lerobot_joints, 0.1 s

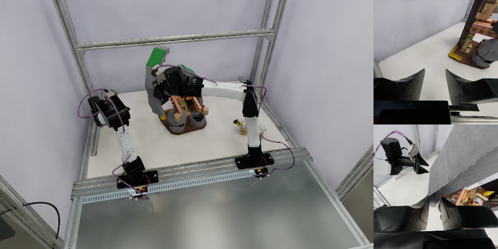R joints 69 106 106 -22 27 2, 263 161 324, 72 62 -32, 67 -73 12, 23. L joints 28 101 49 38 72 13, 418 352 147, 72 -69 -9, -70 -72 0, 56. Camera -687 178 999, 72 -13 -69, -18 -98 0
{"right_j1.pos": 68.9, "right_j2.pos": 105.6, "right_j3.pos": 106.1, "right_j4.pos": -21.7, "right_j5.pos": 27.1, "right_j6.pos": 1.8, "right_grip.pos": 27, "left_j1.pos": 27.9, "left_j2.pos": 100.7, "left_j3.pos": 48.7, "left_j4.pos": 37.9, "left_j5.pos": 72.3, "left_j6.pos": 13.2, "left_grip.pos": 66}

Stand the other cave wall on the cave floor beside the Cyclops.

{"right_j1.pos": 65.3, "right_j2.pos": 110.2, "right_j3.pos": 108.3, "right_j4.pos": -14.4, "right_j5.pos": 22.0, "right_j6.pos": -0.2, "right_grip.pos": 0, "left_j1.pos": 27.9, "left_j2.pos": 100.7, "left_j3.pos": 48.7, "left_j4.pos": 37.9, "left_j5.pos": 72.3, "left_j6.pos": 13.2, "left_grip.pos": 67}
